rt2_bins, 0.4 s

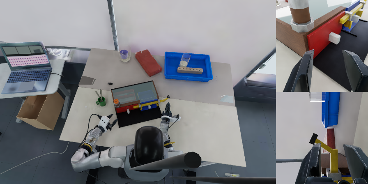R 365 -142 73, 98 -17 -8, -8 -1 -100, 29. L 248 203 90, 80 -55 -26, -57 -82 -1, 39. Camera -101 41 1093, 48 2 -88, 7 -100 1

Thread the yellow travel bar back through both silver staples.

0 127 118 131 128 128 128 163 128 128 128 128 128 128 131
